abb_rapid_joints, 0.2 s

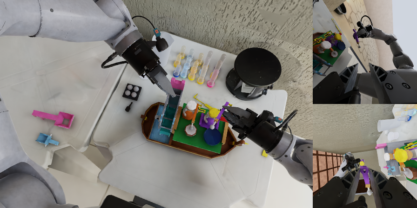R joints -21 -18 -19 -100 146 36 39, 378 -96 323, 27 96 -1, -15 3 -99, 18. L joints -35 -56 68 -89 -118 37 -74, 337 60 392, -40 -82 -42, -40 -25 88, 26. Camera 100 12 897, 37 13 -92, 34 -94 0
T_ROB_R: MoveAbsJ [-21.0,-18.4,-19.1,-100.1,146.0,36.5,39.2], vmax, fine, tool0;
T_ROB_R: g_MoveTo 18.1;
T_ROB_L: MoveAbsJ [-35.2,-56.4,67.9,-88.8,-118.1,37.2,-73.8], vmax, fine, tool0;
T_ROB_L: g_MoveTo 26.3;

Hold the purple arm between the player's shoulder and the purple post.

T_ROB_R: MoveAbsJ [-22.3,-11.5,-20.9,-106.8,144.2,32.9,36.8], vmax, fine, tool0;
T_ROB_R: g_MoveTo 0.0;
T_ROB_L: MoveAbsJ [-37.1,-53.5,65.0,-91.8,-113.2,35.6,-71.3], vmax, fine, tool0;
T_ROB_L: g_MoveTo 27.1;
